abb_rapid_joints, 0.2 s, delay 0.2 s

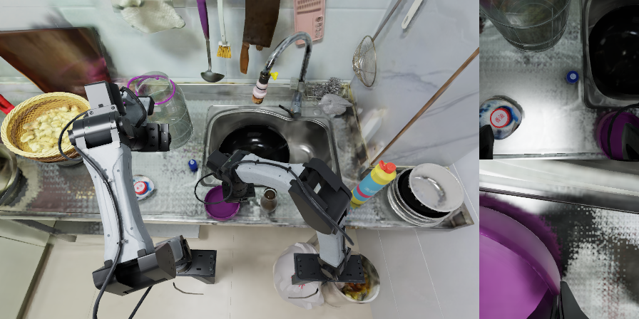R joints 54 113 78 -55 0 44, 210 59 24, -1 0 -100, 17 -99 0, 3. L joints 20 72 93 -80 12 15, 268 288 300, 54 -3 -84, 1 -100 4, 87. Camera -99 35 845, 49 3 -87, 4 -100 -1
T_ROB_R: MoveAbsJ [53.9,112.8,77.9,-55.1,-0.2,44.3], vmax, fine, tool0;
T_ROB_R: g_MoveTo 2.6;
T_ROB_L: MoveAbsJ [19.7,72.5,92.7,-79.6,12.3,15.1], vmax, fine, tool0;
T_ROB_L: g_MoveTo 86.9;

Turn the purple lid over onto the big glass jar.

T_ROB_R: MoveAbsJ [53.8,112.5,78.5,-56.1,0.0,44.1], vmax, fine, tool0;
T_ROB_R: g_MoveTo 0.0;
T_ROB_L: MoveAbsJ [49.7,66.2,64.6,-76.0,62.5,50.7], vmax, fine, tool0;
T_ROB_L: g_MoveTo 53.6;
